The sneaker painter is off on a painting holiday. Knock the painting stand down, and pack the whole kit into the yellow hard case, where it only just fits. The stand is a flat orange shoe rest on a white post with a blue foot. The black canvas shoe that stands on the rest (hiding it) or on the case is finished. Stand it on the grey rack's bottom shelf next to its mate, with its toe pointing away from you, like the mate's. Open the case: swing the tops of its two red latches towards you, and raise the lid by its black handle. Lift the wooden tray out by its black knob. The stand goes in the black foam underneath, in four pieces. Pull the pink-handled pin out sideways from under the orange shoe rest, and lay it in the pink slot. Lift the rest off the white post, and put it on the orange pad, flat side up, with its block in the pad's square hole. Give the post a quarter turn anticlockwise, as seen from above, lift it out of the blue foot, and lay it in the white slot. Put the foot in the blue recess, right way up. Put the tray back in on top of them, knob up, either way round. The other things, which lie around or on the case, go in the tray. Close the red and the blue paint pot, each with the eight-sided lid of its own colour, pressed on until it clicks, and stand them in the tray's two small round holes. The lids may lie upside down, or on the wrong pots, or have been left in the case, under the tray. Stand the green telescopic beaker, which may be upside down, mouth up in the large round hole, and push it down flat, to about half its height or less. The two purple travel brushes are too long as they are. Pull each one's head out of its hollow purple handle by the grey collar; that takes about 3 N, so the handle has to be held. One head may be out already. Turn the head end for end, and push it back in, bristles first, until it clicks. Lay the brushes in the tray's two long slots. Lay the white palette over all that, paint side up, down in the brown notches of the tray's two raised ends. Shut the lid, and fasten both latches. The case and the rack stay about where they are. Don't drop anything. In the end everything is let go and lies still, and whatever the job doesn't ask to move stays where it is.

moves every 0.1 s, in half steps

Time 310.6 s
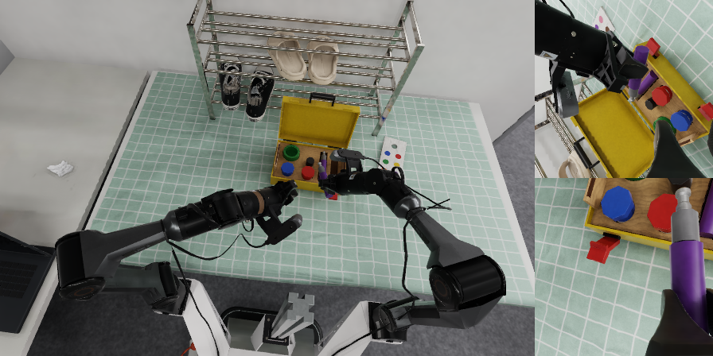C559 R550693358465584541593534512020 L520664333559566546435573479031

R537530569497524478490
R533526561499522480490
R537528562499524478490
R540528567500526477490
R534524559499522478490
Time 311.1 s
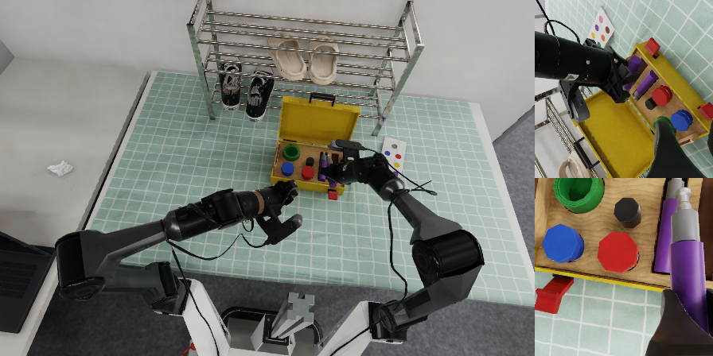C559 R557699370485589542598518497020 L520664333559566546435573479031

R534522555499522480490
R528522546498518482490
R528520540498518482490
R525518532497516484490
R520512522498512489490
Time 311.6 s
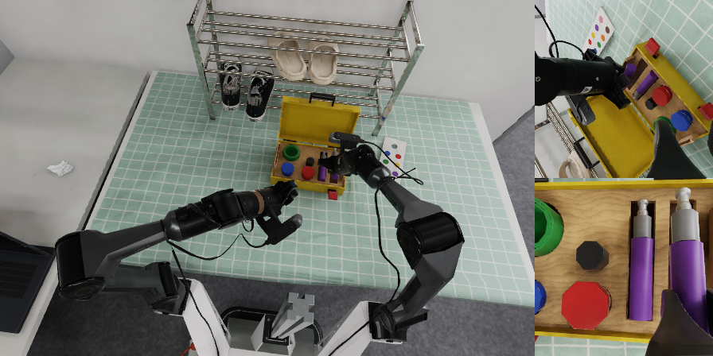C559 R562704380500590543599507486020 L520664333559566546435573479031

R514514514496508492490
R511516506496506494490
R508516503495504496490
R508516501495504496490
R508516503495504496490
